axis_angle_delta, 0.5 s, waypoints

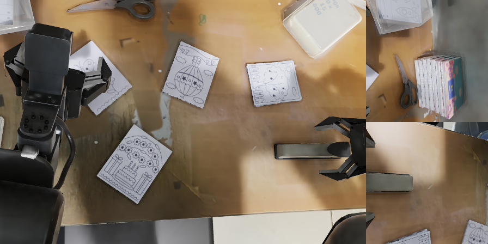R 205 -282 55, -1 50 -87, 100 0 -1, 84. L 363 225 132, 81 -12 -57, -15 -99 0, 107. Camera 147 200 706, 17 -27 -95, -4 -96 27

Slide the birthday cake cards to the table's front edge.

right position: 0.1 0.7 2.2; rotation: 0.82 -0.54 -0.19 0.3; gripper: 10.7
